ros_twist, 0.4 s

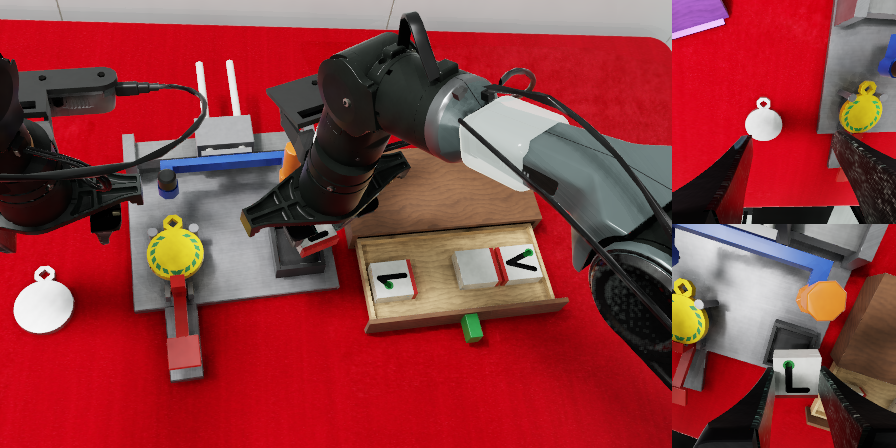R 330 -91 78, 5 8 -100, 38 -92 -6, 40. L 320 145 102, 7 0 -100, 7 -100 0, 74. Camera 4 4 690, 46 -17 -87, -11 -99 13

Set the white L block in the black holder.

right_twist: {linear: {x: 0.031, y: 0.031, z: -0.017}, angular: {x: 0.04, y: 0.00, z: -0.43}}
right_gripper: {position: 0.025}
left_twist: {linear: {x: 0.000, y: 0.000, z: 0.000}, angular: {x: 0.00, y: 0.00, z: 0.00}}
left_gripper: {position: 0.074}
